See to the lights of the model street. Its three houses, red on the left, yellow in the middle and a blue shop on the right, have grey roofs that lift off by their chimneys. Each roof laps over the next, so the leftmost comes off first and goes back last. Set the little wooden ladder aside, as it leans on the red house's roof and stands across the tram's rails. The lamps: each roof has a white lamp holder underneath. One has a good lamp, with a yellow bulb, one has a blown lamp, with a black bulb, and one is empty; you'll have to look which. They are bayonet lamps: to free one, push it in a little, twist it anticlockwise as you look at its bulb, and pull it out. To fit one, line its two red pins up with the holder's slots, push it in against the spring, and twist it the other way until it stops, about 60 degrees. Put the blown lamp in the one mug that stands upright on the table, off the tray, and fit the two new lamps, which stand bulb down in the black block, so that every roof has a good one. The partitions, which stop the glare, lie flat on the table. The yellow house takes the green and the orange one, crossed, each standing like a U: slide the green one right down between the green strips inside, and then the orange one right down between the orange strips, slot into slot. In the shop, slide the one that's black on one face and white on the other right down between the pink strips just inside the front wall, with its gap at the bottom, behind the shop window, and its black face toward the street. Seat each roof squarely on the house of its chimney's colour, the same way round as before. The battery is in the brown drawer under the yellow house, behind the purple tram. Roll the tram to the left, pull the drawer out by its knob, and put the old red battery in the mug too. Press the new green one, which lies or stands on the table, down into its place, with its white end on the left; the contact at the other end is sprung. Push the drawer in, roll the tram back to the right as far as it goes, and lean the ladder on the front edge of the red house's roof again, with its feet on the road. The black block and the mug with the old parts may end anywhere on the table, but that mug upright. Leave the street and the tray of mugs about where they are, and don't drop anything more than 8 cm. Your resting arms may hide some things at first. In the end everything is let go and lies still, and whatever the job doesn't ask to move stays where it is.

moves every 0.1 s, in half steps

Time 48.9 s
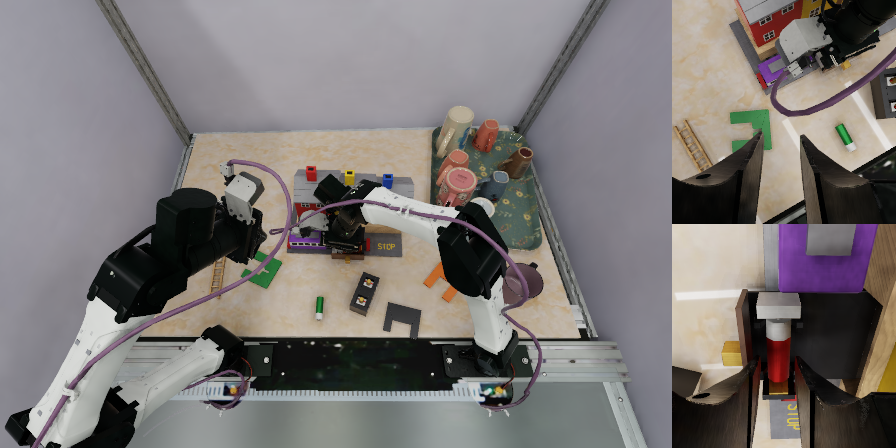C561 R499709347473596504506498600025 L457644326541559570586501449026

R503524497495500495500 L503490505
R503520497 L503490505
R502514499 L501490504
R503510497 L501492504
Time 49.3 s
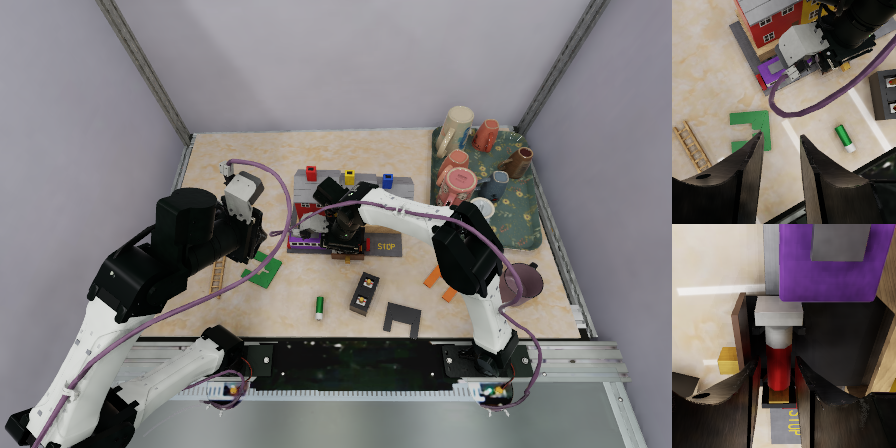C561 R499711347474597503506499600025 L457644327541558570586501450026

R501508496 L501492504
R501508496 L501492504
R501508496 L501492504
R501508496 L501492504
R501508496 L501492504
R501508496 L501494502
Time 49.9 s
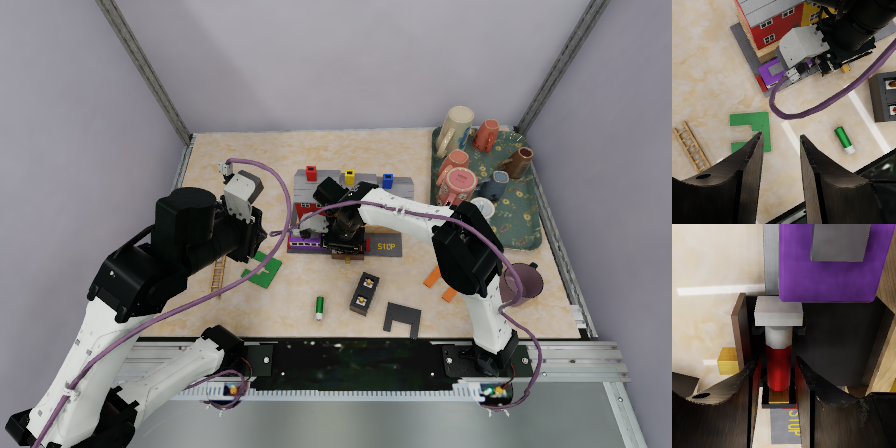C561 R499711347474597503506499600025 L457644327541558571587500450026

R503506497 L501494502
R503506497 L502494501
R503506497 L500494500
R503506497 L500494500
R503506497 L500494500
R503506497 L500494500
R503506497 L500494500
R503504497 L500494500
R503504497 L500496500
R503504497 L500496500
R503504497
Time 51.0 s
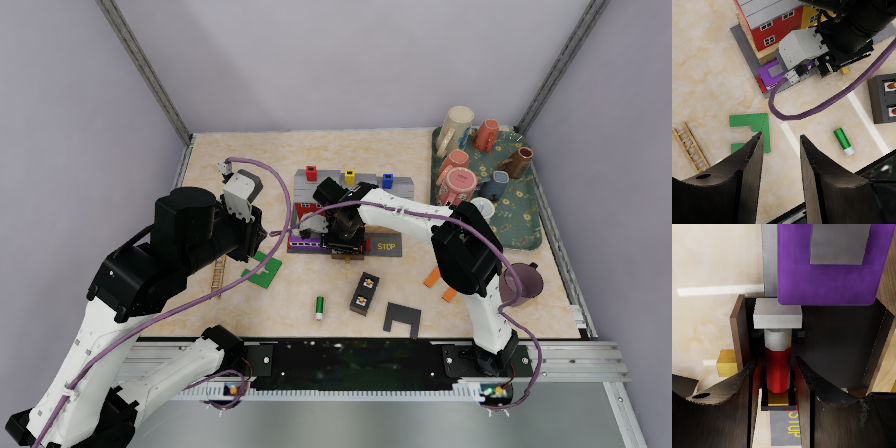C561 R499712347474597503506498600025 L458643327541557571587500450026

R503504497
R503504497498498499475 L497498487497498495517
R503504497498498499475 L492498473496494491517
R506504493496498499483 L492508452488496489512
